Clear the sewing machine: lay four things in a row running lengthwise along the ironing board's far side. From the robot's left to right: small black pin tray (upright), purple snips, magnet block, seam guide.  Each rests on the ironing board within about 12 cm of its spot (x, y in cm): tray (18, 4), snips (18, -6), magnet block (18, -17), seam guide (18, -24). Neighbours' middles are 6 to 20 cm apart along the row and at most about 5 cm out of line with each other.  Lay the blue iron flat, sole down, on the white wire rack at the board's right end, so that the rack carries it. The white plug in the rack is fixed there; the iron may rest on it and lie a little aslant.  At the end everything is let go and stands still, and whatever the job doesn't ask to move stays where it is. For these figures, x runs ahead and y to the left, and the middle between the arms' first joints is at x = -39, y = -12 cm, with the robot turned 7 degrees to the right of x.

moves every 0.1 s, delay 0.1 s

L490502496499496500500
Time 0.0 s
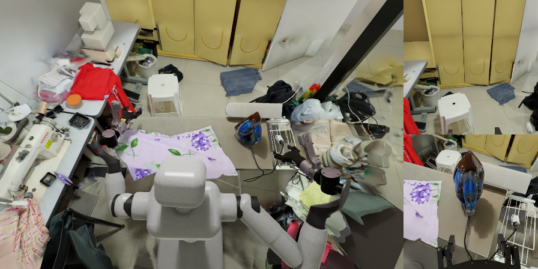C562 R591722349471560575593500536071e591727238 L404756435527528592596500472071e395774303

L479504492499493500500
L461507484498487500500
L447510477497482499500
L441512473497480499500
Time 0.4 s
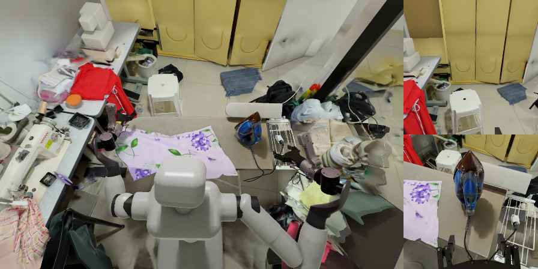C562 R591722349471560575593500536071e591727238 L389758429510531595599499490071e397775299

L440513471497480499500
L441514469496479499500
L441515467496479499500
L444515465497480498500
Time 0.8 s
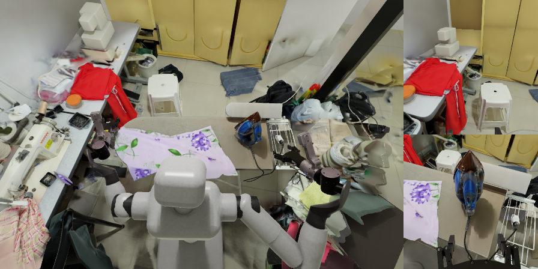C562 R591722349471560575593500536071e591727238 L367763419485535593599498516071e401778293

L444516463496480498500
L446517461495480497500
L447518460496480497500
L450519458496480497500
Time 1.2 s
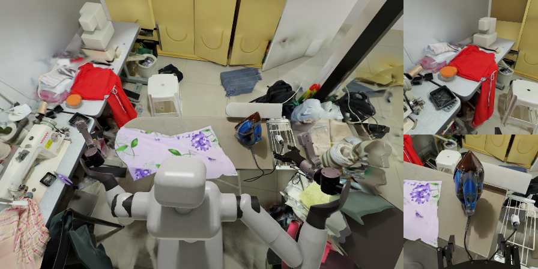C562 R591722349471560575593500536071e591727238 L341770402458541581588497548071e407780290

L452521455495480497500
L455521453495481496500e505501497
L457521452496482495500e503501498
L460523449495482496500
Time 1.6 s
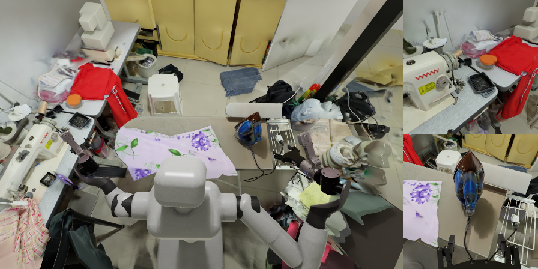C562 R591722349471560575593500536071e591727238 L322778383440549563571497570071e410781290

L463525447495482495500
L468525448495484494500
L471524447495485495500
L477521454496488495500
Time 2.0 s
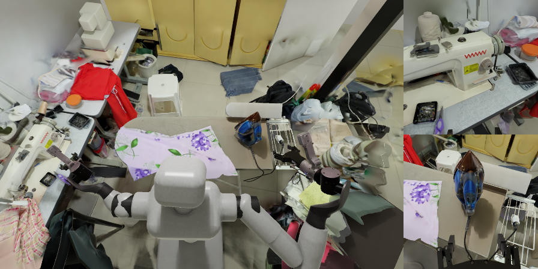C562 R591722349471560575593500536071e591727238 L309787364431556546555499584071e412781290

L483519460497490495500
L488513472498493497500
L493510481499495498500e497500493
L497506490499497499500e498500493
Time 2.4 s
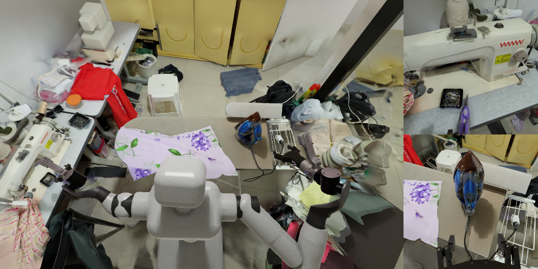C562 R591722349471560575593500536071e591727238 L303794350429562535544499590071e412781289

L498501495
hold
hold
hold
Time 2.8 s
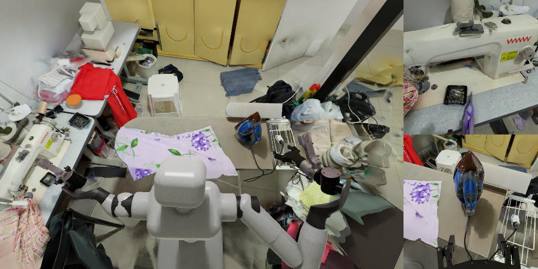C562 R591722349471560575593500536071e591727238 L302795348429562533542500591071e412781287

L499508499500502500500
L498517497501503501500
L498532493500505501488
L498543491500507501488
L499544489499506501486
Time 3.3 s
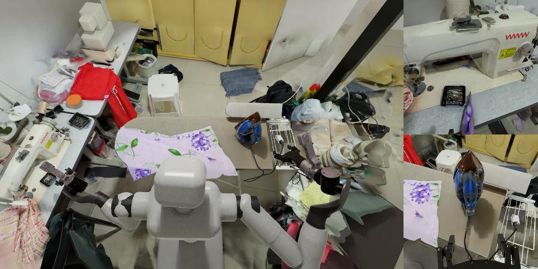C562 R591722349471560575593500536071e591727238 L300804347430559540549499587061e412780280

L500539489499505500492
L500528494500504500493e497496483
L500520495499503500500
L500509497
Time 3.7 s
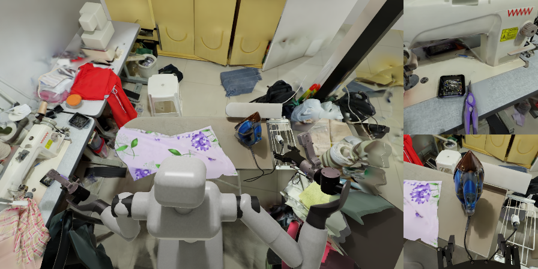C562 R591722349471560575593500536071e591727238 L300815345432559543553499585052e412779273

L500503498
hold
hold
L492506505
L484511510
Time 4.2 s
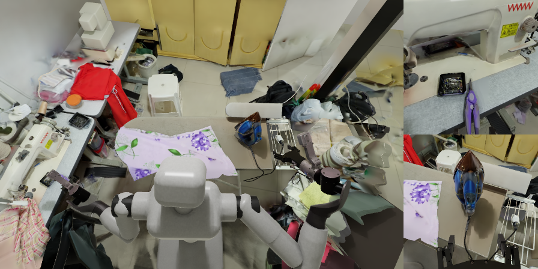C562 R591722349471560575593500536071e591727238 L299817344432559543554500584051e410779272

L481514514
L481514514
L485513511
L488512509
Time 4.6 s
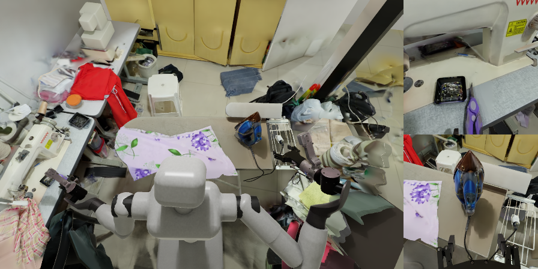C562 R591722349471560575593500536071e591727238 L291823349432559543554501584051e403778278

L490512508
L491511508
L495506505501500500462
L499502503501500500462
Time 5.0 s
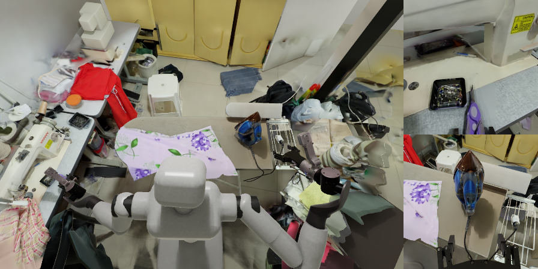C562 R591722349471560575593500536071e591727238 L288827351432559544554500584039e400777281

L500500501500500500474
L500500501500500500483
L501500501500500500483
L501500501500500500483
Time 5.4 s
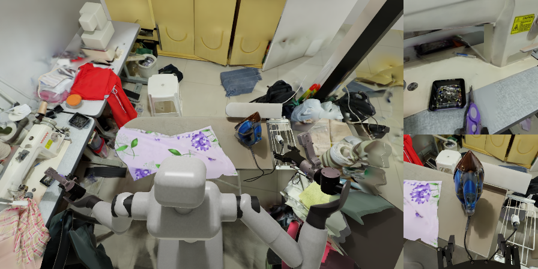C562 R591722349471560575593500536071e591727238 L288827352432558544554500584031e400777281

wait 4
L502490499
L504480498
L506470502500502500490
L509467506500503500490
L513462519501506501490
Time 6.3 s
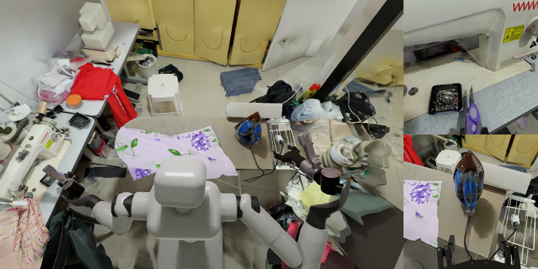C562 R591722349471560575593500536071e591727238 L291819353433559545556500583031e401777280

L518461529501508501490
L523458539500510500490
L525454544500512501490
L529454547501513501490
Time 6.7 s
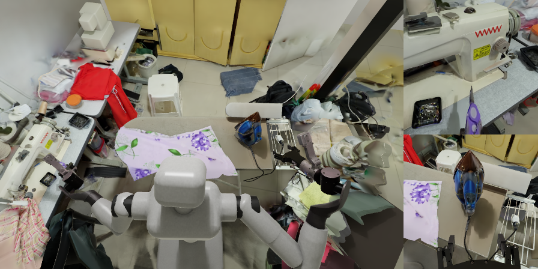C562 R591722349471560575593500536071e591727238 L299803365439560552565500576031e399777281

L534459547501513501490
L538464548501513501490
L541467548501513500490
L543471548501513500490
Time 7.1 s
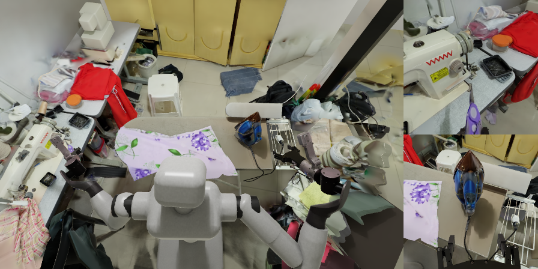C562 R591722349471560575593500536071e591727238 L316787386451560563579500561031e395775287

L545473548501513501490
L548477546501514501490e490494515
L550479544501514500490e489493515
L553483538500514501490
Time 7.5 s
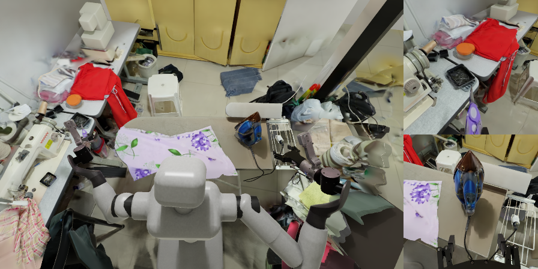C562 R591722349471560575593500536071e591727238 L336778405464559572589500545031e392774294

L558485535500515501490
L562489529500516500490
L564491525501516500490
L564495519500515501490
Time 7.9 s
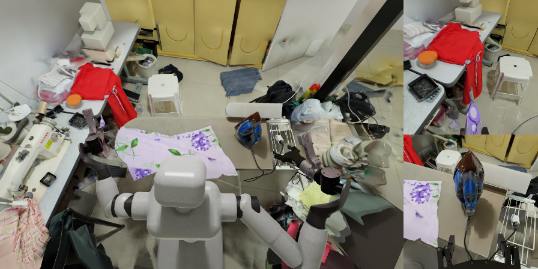C562 R591722349471560575593500536071e591727238 L361774417481559579597500524031e390772298

L567497517500516500490e494496504
L566499513500516501490
L566500510500515501490
L569501507500515500490
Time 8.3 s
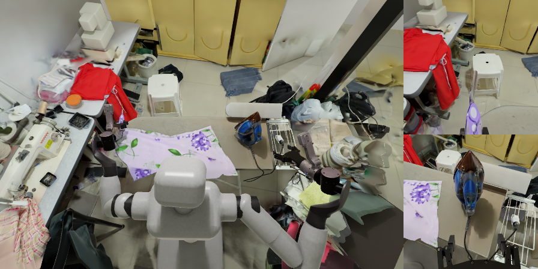C562 R591722349471560575593500536071e591727238 L388773422498559581600501502031e390772300

L570503506500515499490
L570504504500516499490e497497507
L570504503500516500490e495495510
L566504503500515501490
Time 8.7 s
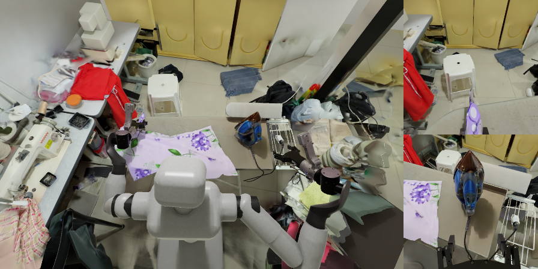C562 R591722349471560575593500536071e591727238 L414775423514559579599499483031e391772303

L569503504501515500490
L566503504501514500490
L563504503500514500490e502494521
L551512502500511499490e497492516
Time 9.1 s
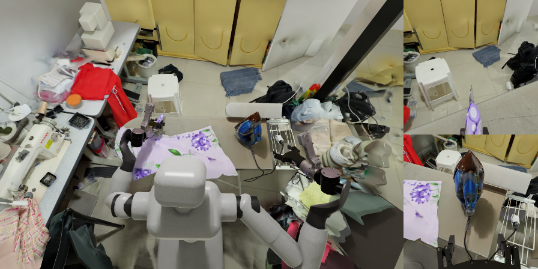C562 R591722349471560575593500536071e591727238 L445776424532559574592500460031e392770310

L538521502500509500490
L520527501499505501490
L508527501
L501522500
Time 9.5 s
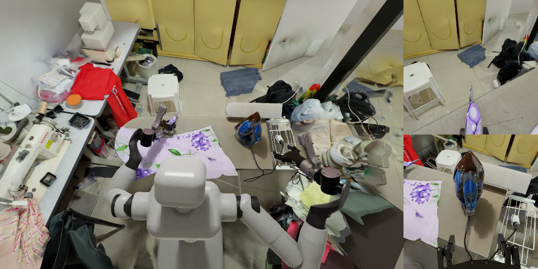C562 R591722349471560575593500536071e591727238 L455784425538558572588500453031e392769313

L500519498
L499510499500500500519e493497499
L499505499499500500519e494496500
L498502499499500501515
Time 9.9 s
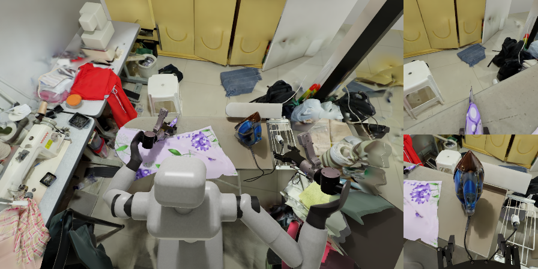C562 R591722349471560575593500536071e591727238 L456789425538558572588500453039e391769312

hold
hold
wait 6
L499489500
L499478499
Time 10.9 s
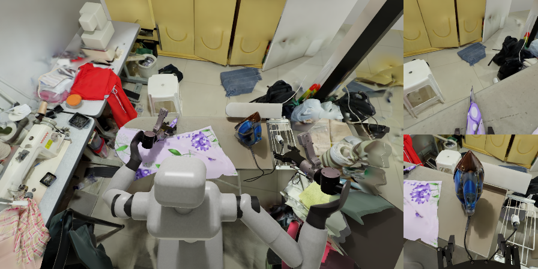C562 R591722349471560575593500536071e591727238 L455789424538560570588500453048e390768312

L486468500502496499500
L475467498502493499500
L456480494502487500496e490500482
L442492492502483500500e486501472
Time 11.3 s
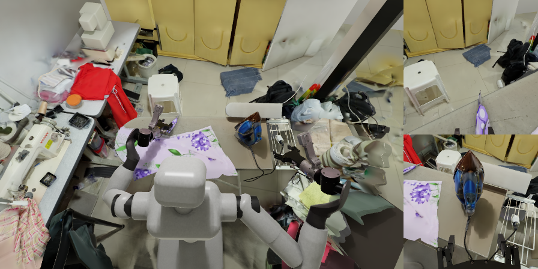C562 R591722349471560575593500536071e591727238 L448778424532558574592500460048e390768311

L433499490502481501494
L432498489502481500495
L432498488502481499493
L431498489502480500495
